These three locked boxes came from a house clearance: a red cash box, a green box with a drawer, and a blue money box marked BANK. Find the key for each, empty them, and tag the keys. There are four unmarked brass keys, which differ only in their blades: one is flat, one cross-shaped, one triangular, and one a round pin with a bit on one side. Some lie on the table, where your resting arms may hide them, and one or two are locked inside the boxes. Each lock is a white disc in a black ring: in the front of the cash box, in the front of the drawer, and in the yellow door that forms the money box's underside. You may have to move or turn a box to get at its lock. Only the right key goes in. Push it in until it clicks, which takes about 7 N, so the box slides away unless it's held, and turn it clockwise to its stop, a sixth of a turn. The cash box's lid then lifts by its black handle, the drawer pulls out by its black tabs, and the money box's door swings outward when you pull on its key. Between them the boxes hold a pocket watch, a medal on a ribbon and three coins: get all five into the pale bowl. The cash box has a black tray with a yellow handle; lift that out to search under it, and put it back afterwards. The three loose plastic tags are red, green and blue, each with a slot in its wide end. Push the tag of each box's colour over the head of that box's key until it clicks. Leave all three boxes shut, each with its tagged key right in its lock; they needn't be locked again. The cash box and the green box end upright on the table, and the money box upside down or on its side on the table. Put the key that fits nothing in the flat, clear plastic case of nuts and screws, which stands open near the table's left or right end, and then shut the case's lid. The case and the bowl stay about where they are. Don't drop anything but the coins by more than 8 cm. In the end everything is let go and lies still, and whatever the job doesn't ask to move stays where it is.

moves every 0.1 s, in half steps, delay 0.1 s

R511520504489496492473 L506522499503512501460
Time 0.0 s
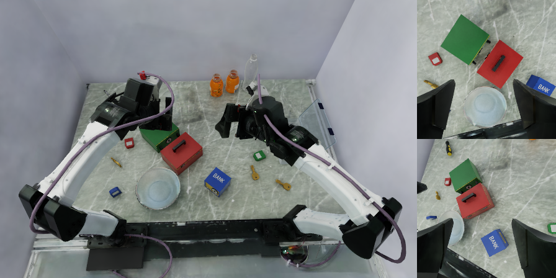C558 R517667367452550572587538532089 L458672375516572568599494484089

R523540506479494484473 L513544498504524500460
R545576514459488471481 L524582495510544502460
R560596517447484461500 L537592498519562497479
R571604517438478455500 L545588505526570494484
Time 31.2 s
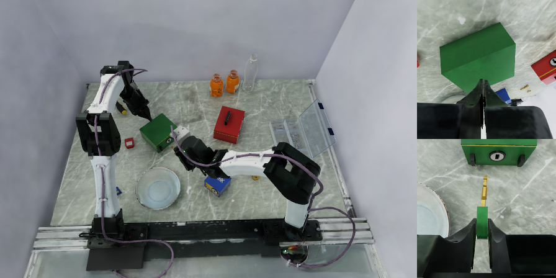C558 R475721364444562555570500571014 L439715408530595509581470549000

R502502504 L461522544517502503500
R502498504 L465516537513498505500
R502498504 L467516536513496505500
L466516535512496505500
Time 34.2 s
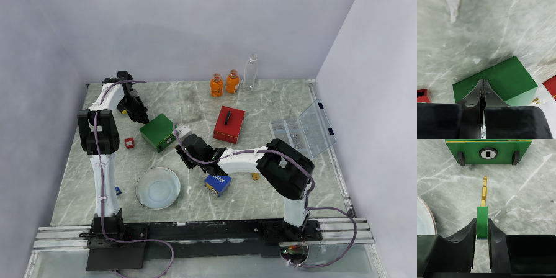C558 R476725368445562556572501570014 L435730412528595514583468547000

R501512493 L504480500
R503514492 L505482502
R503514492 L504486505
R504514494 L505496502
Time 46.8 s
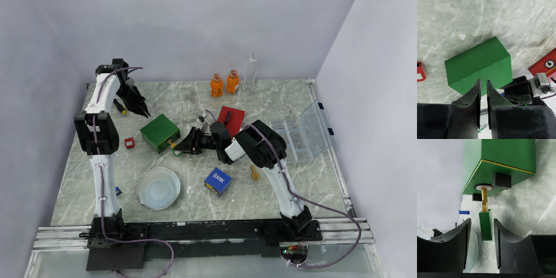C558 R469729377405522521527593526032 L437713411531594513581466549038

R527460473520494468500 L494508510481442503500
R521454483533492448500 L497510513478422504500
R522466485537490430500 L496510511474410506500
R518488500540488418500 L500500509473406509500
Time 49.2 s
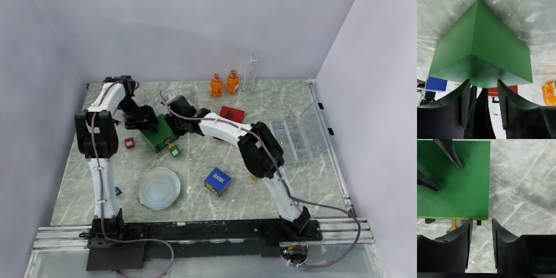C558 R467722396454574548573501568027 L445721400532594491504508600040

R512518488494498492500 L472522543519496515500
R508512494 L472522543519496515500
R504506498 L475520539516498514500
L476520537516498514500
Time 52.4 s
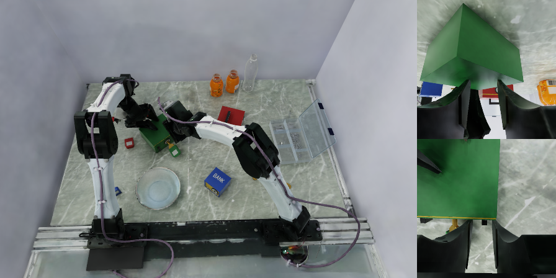C558 R466728394457578546574502567027 L444722403530595497503502600040

R492488515 L486518512503500510500
R494490514 L486518512503500510500
R495492512 L486518512503500510500
R497498508 L484518512503500510500
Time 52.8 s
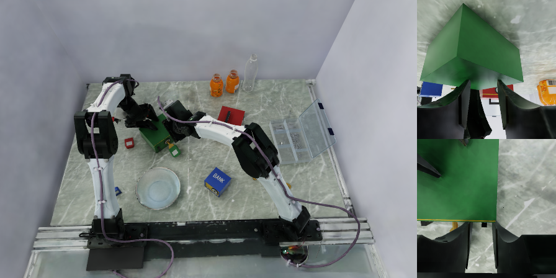C558 R466727395457577547575502567027 L444722403530595497503502600040

R497500508 L486518512503500510500
R497498508 L486518512503500510500
R496498506 L485518510503500510500
R496498506 L485518510502500508500
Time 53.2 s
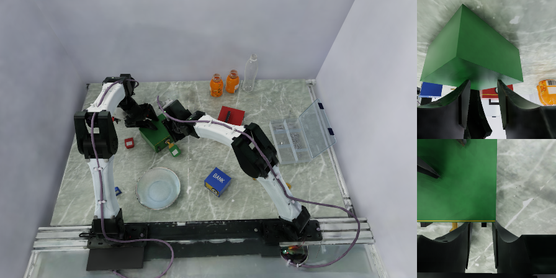C558 R466727395458578547575500566027 L444722403530595498503501600040

R495498504 L487518509502500508500
R495498504 L487518509502500508500
R495498504 L487518509502500508500
R497496504 L487518509502500508500
R497496504 L487518509502500508500
R497496504 L487518509502500508500
R497496504 L487518509502500508500
R497496504 L487518509502500508500
R496496502 L487518509502500508500
R496496502501498502474 L487518509502500508500
R496496502501498502474 L486518507502500508500
R498498501501498502484 L487518506499500507500
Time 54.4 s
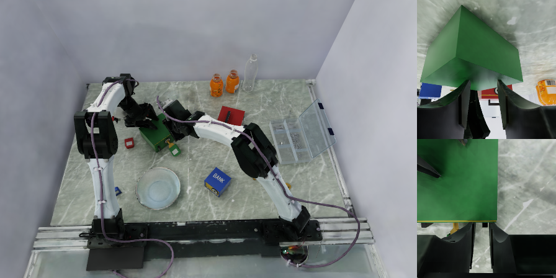C558 R466727396459577548576499566008 L443722404529596499503500600040

R496498495499498503493 L490518503499500507500
R496498495499498503493 L490518503499500507500
R496498497499498503493 L490518503499500507500
R496498497 L488518504499500507500
R496498497 L488518504499500507500
R496498497 L490518503499500507500
R496498497 L490518503499500507500
L490518503499500507500
L488518504499500507500
L488518504499500507500
L488518504499500507500
L490518503498500505500
L490518503499500507500
L490518503499500507500
L490518503498500505500
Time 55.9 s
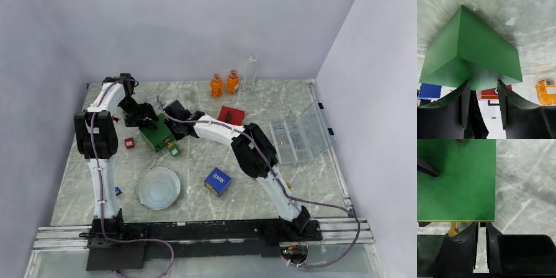C558 R465727396458577548575500566008 L443722404528596499503500600040

L490518503
L492518502
R513498485 L492518502
R526500472 L492518502
R541500456 L492518502
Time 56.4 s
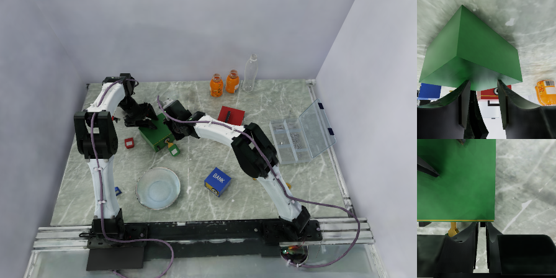C558 R465727396456575550575500566008 L443722404528596499503500600040

R553500440495500494493 L492518502
R566502425490500489493 L492518502
R570504421489500487493 L492518502
R570504421489500487493 L492518502
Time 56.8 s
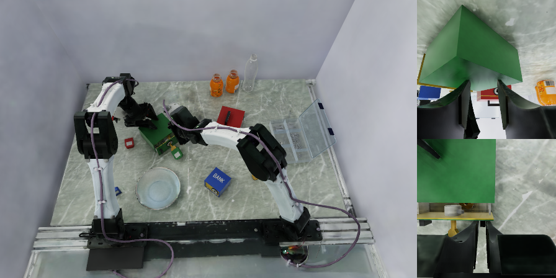C558 R471727390453572551575501566008 L443722404528596499503500600040

R569504424488502486493 L492518502
R560502432488502486493 L490518503
R555502440488502486493 L490518503
R543502452488502486493 L490518503
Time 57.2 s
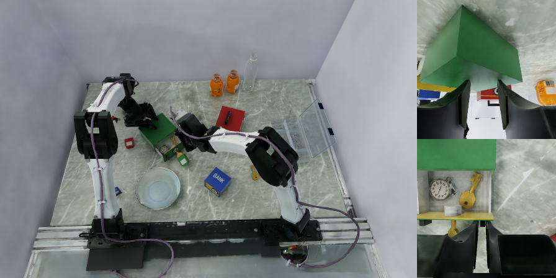C558 R476727384453572551575501566008 L443722404528596499503500600040

R536502460488502486493 L492518502
R531502467488502486493 L490518503
R531502467488502486493 L490518503
R531502467488502486493 L492518502
R529502468489502487493 L492518502
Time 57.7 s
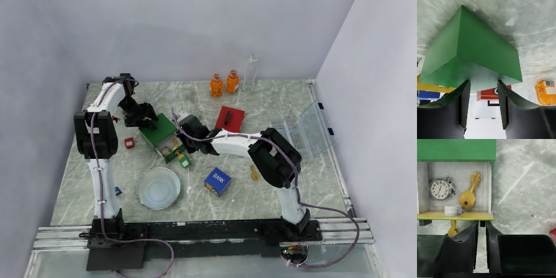C558 R477727382453572551575501566008 L443722404528596499503500600040

R528504471489502487493 L492518502
R523504478490502489493 L492518502
R517504485494500492493 L492518502
R512504492495500494493 L492518502
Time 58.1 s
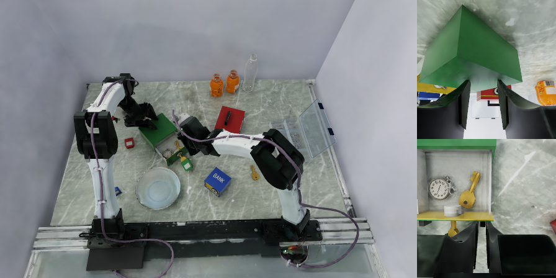C558 R480727379456575549575501566008 L443722404528596499503500600040

R509504496 L490518503
R509504496 L490518503
R507504496 L490518503
R507504496 L490518503
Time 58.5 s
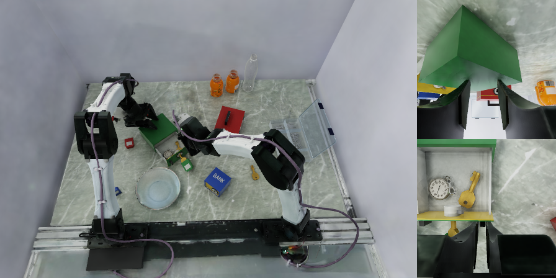C558 R480727379457576549575501566008 L443722404528596499502500600040

R506504499 L488518504
R504506500 L489518505
R504504500 L489518505
R504506500 L489518505
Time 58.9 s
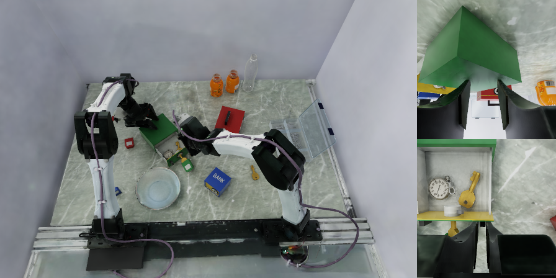C558 R480727378457576548575501566008 L444722404528596499502501600040

R503506501 L489518505
R503506501 L487518506
R503506501 L487518506501502506500
R503506501 L487518506
R502506499 L487518506
R500506500 L487518506
R500506500 L487518506
R500504500 L487518506
R500504500499498498519 L487506506
R500506500499498498519 L487494506
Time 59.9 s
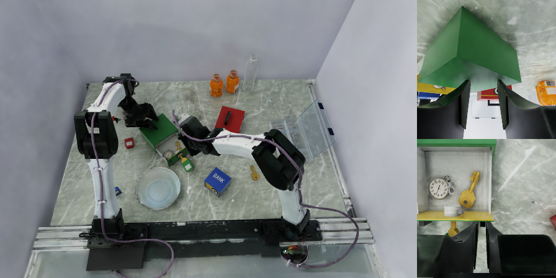C558 R481727378458577548575501566008 L444722404528596499502501600040

R501482497502500499517 L487472506
R494450505507502505500 L489448505
R497422499508504507540 L496426502500504500506
R504402494509508509540 L507408492499508494506
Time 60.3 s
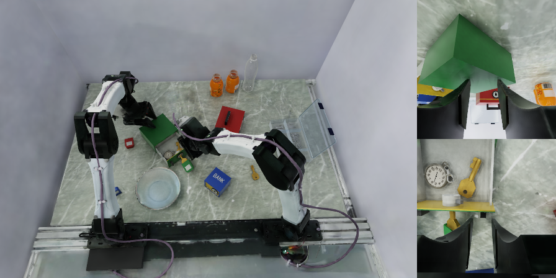C558 R483727375460581543574500567031 L441720406522597501503498600041

R517410463507516510540 L516418479501524493505
R533432435504524507524 L523436464501540493500
R544464400497536504520 L530456452505564493500
R558492378492546497509 L535460449513580494500
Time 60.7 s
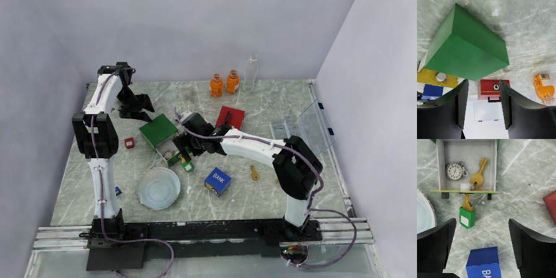C558 R486711365458578546576503565088 L440711405520598502512496599046

R552508370488556495500 L543462448519594493500
R546512368488562493500 L546458448522602494500
R534516370488570493500 L544458445524606495500
R530522371488574493500 L539452447529608495500
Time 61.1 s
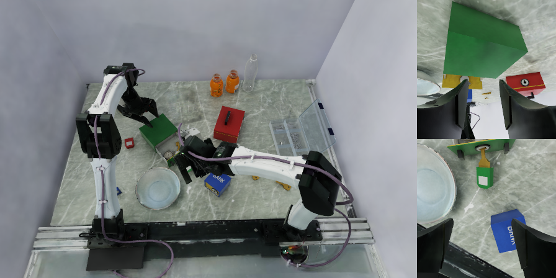C558 R490709341469583545586505551088 L445712400518598499551491585046

R514528375488580493500 L536452447530608494500
R494520383490582494500 L535450454534608492500
R468526400493582495500 L536454460536608491500
R462540414494578492500 L537460462535608489500
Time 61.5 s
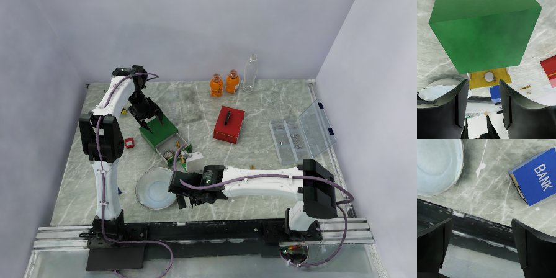C558 R488709317484589542597505526088 L448711392516599499585487552046

R462546441497568490500 L538466464535608489500
R459544462501560493500 L537470466535608489500
R464536482505546496500 L536472469537608489500
R471534490505536496500 L538474473537608489500
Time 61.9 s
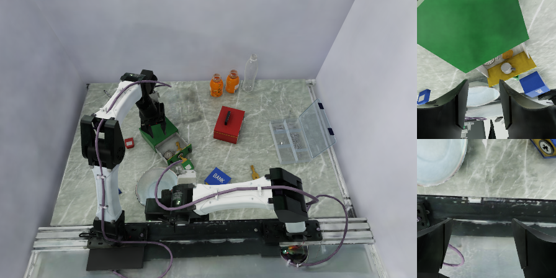C558 R480713307497592540600502501088 L452713385515599500599485506046

R487530500505526496500 L539476474537608489500
R493526504505518496500 L540480476537608489500
R498526505505512496500 L540484476537606489500
R498524505507508496500 L539488479534602488500
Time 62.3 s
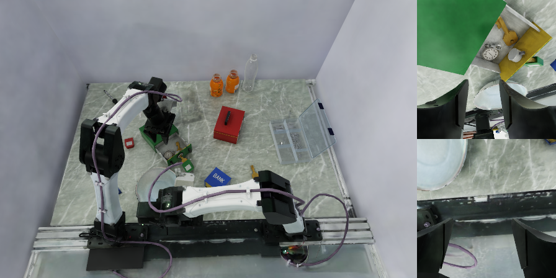C558 R479713306501592540600502493088 L455715380516599502592486464046

R495526507507506496500 L538488486531592487500
R495526507507506496500 L537488493529582486500
R495524509507504496500 L533486499524566486500
R495516509506504499500 L530484501522554485500
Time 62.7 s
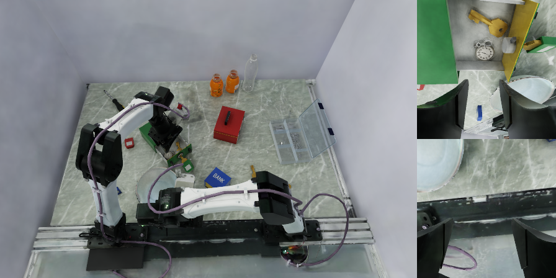C558 R479716306505592539600499490088 L457719375517598504569492428046

R495502509505502502500 L528476506517538485500
R495496507504500505500 L525470506514526484500
R495498504 L526466507510518484500
R497498504 L524466504508514485500
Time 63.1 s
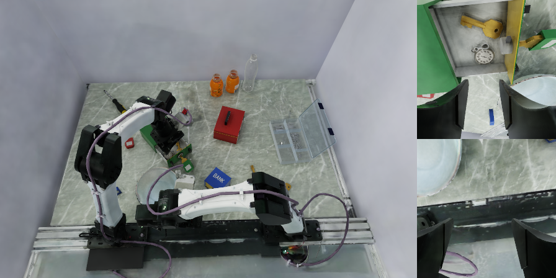C558 R479716307504591541599500489088 L458720375518598507561494421046

L525466501508514485500
L525466501506512486500
R504498500 L524468499506510486500
R506500499 L521478498502508486500
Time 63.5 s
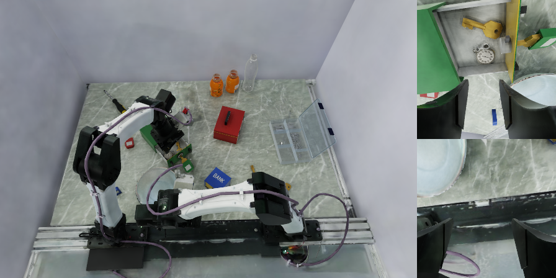C558 R478716307503591542599501489088 L459717375520598509557496418046

R506500499 L517488498499504489500
R506498499 L511496499498502492500
R504498500 L505498502
R502496499 L502498504
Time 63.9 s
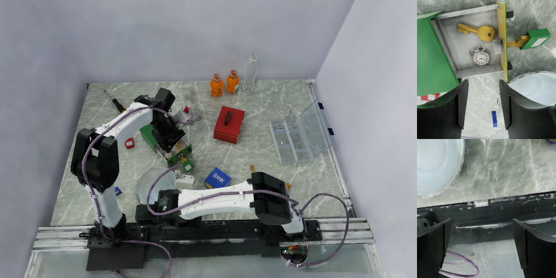C558 R478717307504591542599501489088 L461716375525597508555493417046

R502496499
R502494499 L500500504
R502494499
R502496499
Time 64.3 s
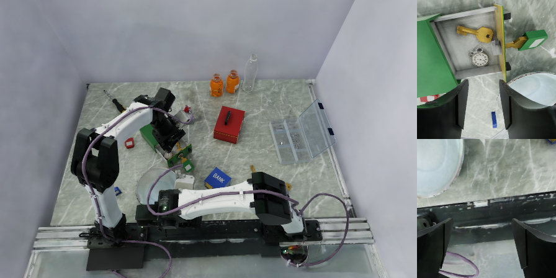C558 R478717307504591542599501489088 L461716375525596508555493417046

hold
hold
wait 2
R513494514492506502500
R526484530485512505500
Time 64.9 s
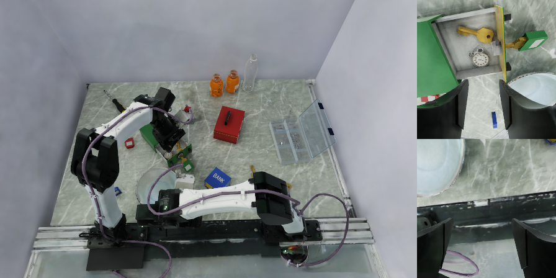C558 R479716307503591542599501490088 L461716375526596509555493417046

R549474554468522511500
R561466579454532520500
R572472592442538526500
R572484592435538530500
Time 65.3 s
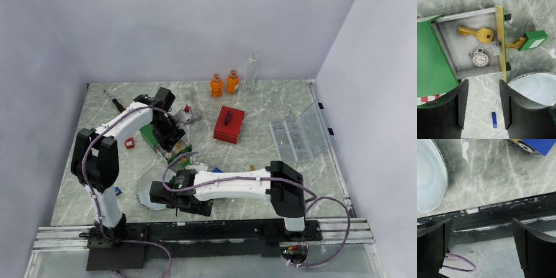C558 R491712319505596527596503473088 L461716375526596509555493417046

R568502585431534532500
R563514578430530534500
R553524567434526534500
R543524561440522536500
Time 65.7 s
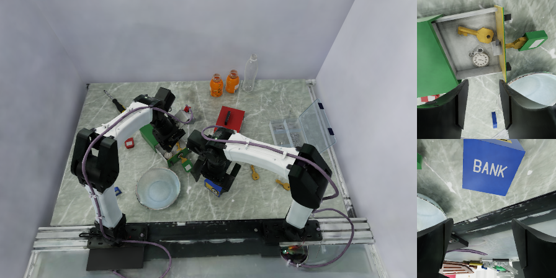C558 R504712334497600500587502451088 L461716375526596509555493417046

R527524547450516534500
R519532539456514528500
R511536523463508520500
R505532515469506518500
